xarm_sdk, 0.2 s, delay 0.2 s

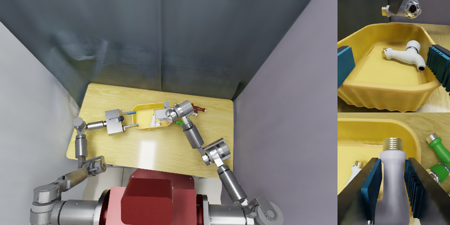R 513 -21 111, 44 12 -89, 19 -98 -4, 23. L 472 161 73, 27 -95 -13, -96 -28 0, 74. Camera 76 -43 1124, 39 0 -92, 3 -100 1
right.set_servo_cartesian([513.3, -21.4, 110.7, -177.3, -27.4, 9.8])
right.set_gripper_position(259)
left.set_servo_cartesian([472.1, 161.0, 73.1, 178.3, -82.5, -72.4])
left.set_gripper_position(850)

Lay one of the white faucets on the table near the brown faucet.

right.set_servo_cartesian([513.2, -24.3, 113.5, -177.1, -27.6, 9.9])
right.set_gripper_position(0)
left.set_servo_cartesian([471.2, 162.2, 68.5, 183.2, -80.7, -77.4])
